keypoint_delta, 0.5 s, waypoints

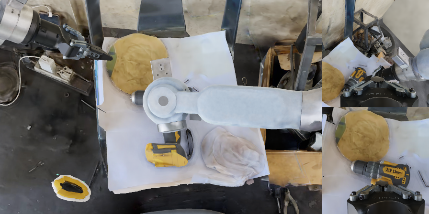R 9 1212 321, -1 97 24, 99 -3 16, 0. L -111 994 364, 79 60 -12, 33 -58 -74, 0. Camera 1291, 0 97 25, 100 0 0

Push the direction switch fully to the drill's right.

R504523491500501499500501499 L500500500500500500500500500
